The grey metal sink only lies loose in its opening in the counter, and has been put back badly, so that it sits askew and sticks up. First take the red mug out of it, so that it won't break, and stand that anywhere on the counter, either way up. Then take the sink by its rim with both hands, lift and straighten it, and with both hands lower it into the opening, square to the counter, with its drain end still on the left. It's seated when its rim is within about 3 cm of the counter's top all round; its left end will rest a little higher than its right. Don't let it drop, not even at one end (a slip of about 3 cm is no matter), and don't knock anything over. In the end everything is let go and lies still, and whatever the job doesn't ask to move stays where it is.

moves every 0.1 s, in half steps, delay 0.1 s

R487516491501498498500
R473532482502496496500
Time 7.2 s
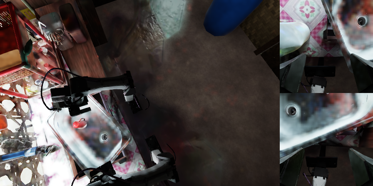C576 R417691279461590479456502590087 L461689187455587478456500590087

R456552471503494495500
R445564463503492495500
R440566459502492496500
R455542469500494500500
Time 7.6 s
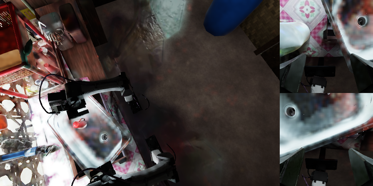C576 R412700276466592479454503589087 L461689187455587478456500590087

R453540468499494502500
R450544466500492500500
R445560459501490498500
R458550468502492496500
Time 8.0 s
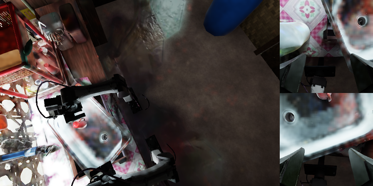C576 R405707272468592479452503588087 L461689187455587478456500590087

R459550466501492498500
R455548464500490500500
R449560459501490498500
R445572457500488496500
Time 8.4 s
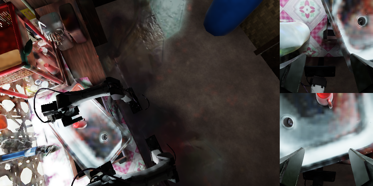C576 R398715267471593479450504586087 L461689187455587478456500590087

R445572457500488496500
R449560459499490497500
R452558458498490499500
R452558458496490503500
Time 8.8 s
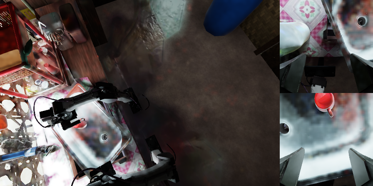C576 R391729263478596481447505585087 L461689187455587478456500590087

R459550462496490503500
R463554466496490503500
R469556469495492502500
R472556471495492502500
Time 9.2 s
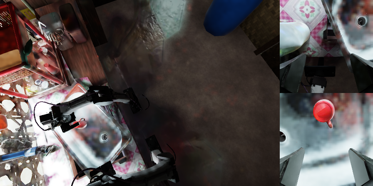C576 R385738260478596481445504584087 L461689187455587478456500590087

R485544477496492500500
R492544480497492496500
R496542480497494496500
R496542480497494496500
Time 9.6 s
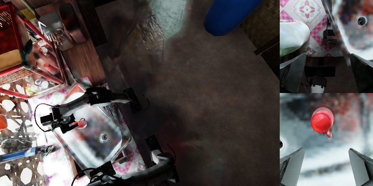C576 R382744258477595480444504583087 L461689187455587478456500590087

R500542482498494495500
R502538483498494495500
R502534483497494496500
R504532484497494496500
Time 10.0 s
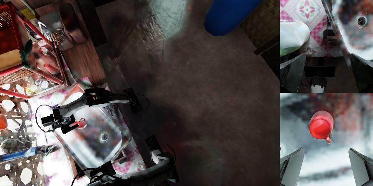C576 R380748257477595480444504583087 L461689187455587478456500590087

R504532484498494495500
R504532484498494495500
R507528486498494495500
R507520486498494495500
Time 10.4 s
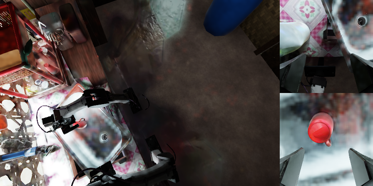C576 R380750257477595480444504583087 L461689187455587478456500590087

R509516487498494495500
R509514487498494495500
R509514487498494495500
R509514487498494495500
R508512488497496496500
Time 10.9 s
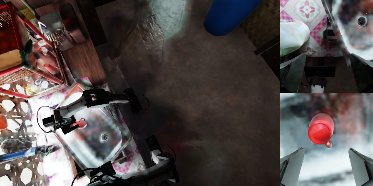C576 R380752256478595479443505582087 L461689187455587478456500590087

R505506494
hold
hold
hold
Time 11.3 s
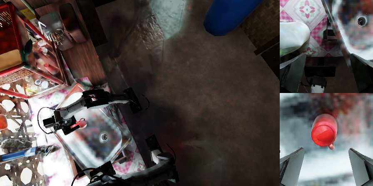C576 R380753255480595478442506581087 L461689187455587478456500590087

hold
hold
hold
R499496502
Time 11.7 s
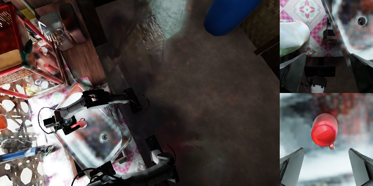C576 R381753255480596478442506581087 L461689187455587478456500590087

R499496502
R498504499
R498512495499500502500
R498526490497498505500
R498538486496498507500
R496540482496498507500
R486532479496498509500
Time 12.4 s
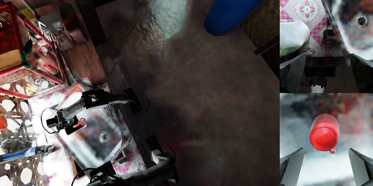C576 R382759255480596478441506581087 L461689187455587478456500590087

R480518481496498509500
R483522485
R488528487
R493534487
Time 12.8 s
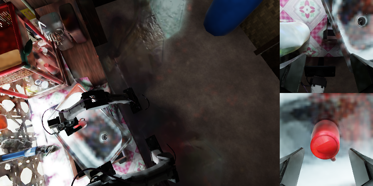C576 R380761253476594476441505580087 L461689187455587478456500590087

R498528490
R498526490
R498524490
R496528489
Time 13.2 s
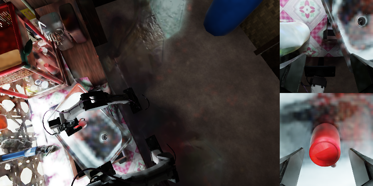C576 R379764252476594476440505580087 L461689187455587478456500590087

R498530490
R499526493
R499518493
R500514496
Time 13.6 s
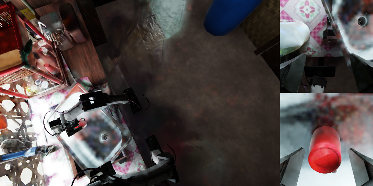C576 R379766252476594476440505580087 L461689187455587478456500590087

R500512496
R502512496
R502512496
R502510496
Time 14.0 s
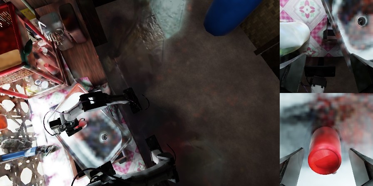C576 R378767252476594476440505580087 L461689187455587478456500590087

R502506496
hold
hold
hold
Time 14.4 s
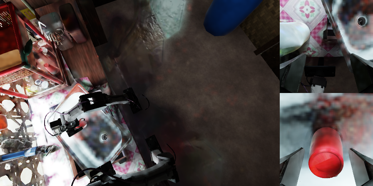C576 R379768251477594476440505579087 L461689187455587478456500590087

hold
R500498500500502500460
R500498500500502500460
R500498500500502500460
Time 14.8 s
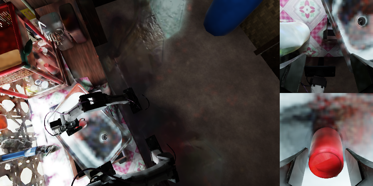C576 R379768251477594476440506580070 L461689187455587478456500590087

R500498500500500500460
R500498500500500500460
R500498500500500500460
hold
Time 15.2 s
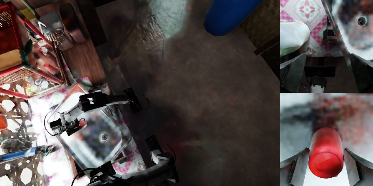C576 R379768251477594476440506580067 L461689187455587478456500590087

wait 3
R500492500
R501484503
R503470504
R505458507
R506430510
R509404513
R510376516
R504352518496500507490
R500338518497500510490
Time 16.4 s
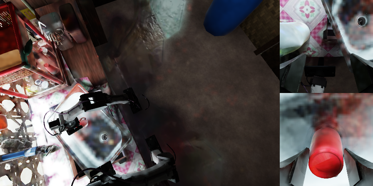C576 R382763252481596478440507580067 L461689187455587478456500590087

R505340521496500509490
R510380521497500505490
R513420520
R513448520
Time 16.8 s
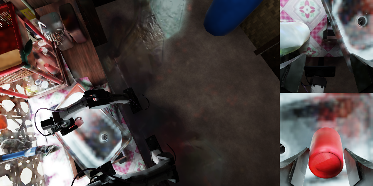C576 R381746252478595476440506580067 L461689187455587478456500590087

R506456514
R500454513499498506490
R496454512498498508490
R494454508496498509490
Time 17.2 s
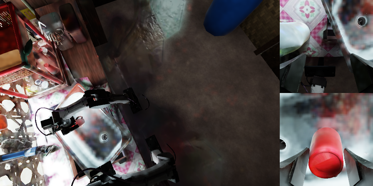C576 R383746254481596478441507580067 L461689187455587478456500590087

R493460505496498509490
R495476502496498507490
R496494498
R501508498
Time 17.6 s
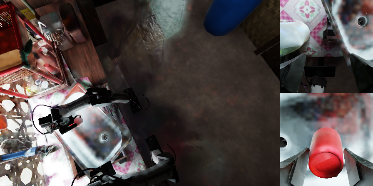C576 R382739255477594476440506580067 L461689187455587478456500590087

R501510498
R501510498
R501510498
R501510498
R501510498
R501510498
R500510500
R500510500
R498508499
R498506499
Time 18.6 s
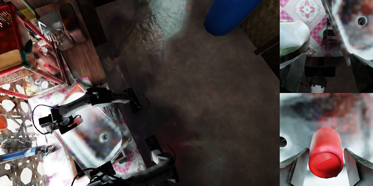C576 R382739255477594476440506580067 L461689187455587478456500590087

R498506499
R498506499
R500506500
R500504500
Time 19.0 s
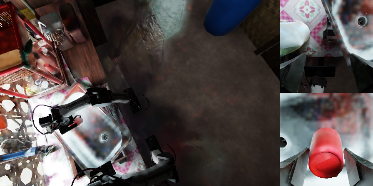C576 R382740255476594476440506580067 L461689187455587478456500590087

R500504500
R505488512
R508470524500502500490
R517438546501504503490
R526406569500506504490
R535382591498506508490
R541372601496504512490
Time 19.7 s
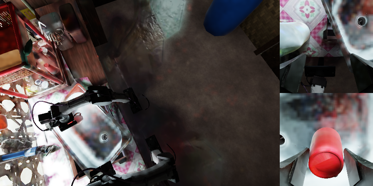C576 R383736261476594476442506582067 L461689187455587478456500590087

R541396601497502510490
R544428596499500506490
R543456589501498503490
R544476587500498500490
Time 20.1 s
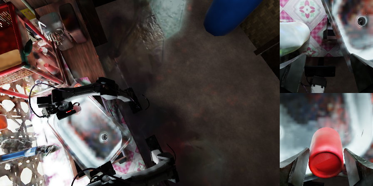C576 R385721277468592476446503584067 L461689187455587478456500590087

R539480587499498502490
R537480588499498506490
R528478556499496506490
R524478555498496508490
